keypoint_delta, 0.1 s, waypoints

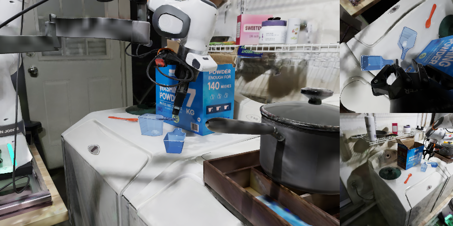R 22 203 886, -23 94 25, 13 -23 97, 46. Camera 307, 0 24 97, 100 0 0

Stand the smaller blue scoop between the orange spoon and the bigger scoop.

R490480481533508501486496505
